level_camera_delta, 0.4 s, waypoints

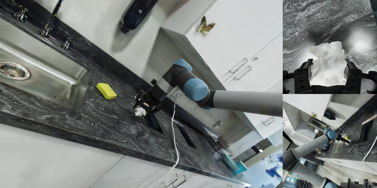R 202 240 550, 1 100 -1, 100 -1 -5, 48. Camera 441, 25 28 93, 75 -66 0

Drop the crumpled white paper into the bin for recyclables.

R589475626501489500460
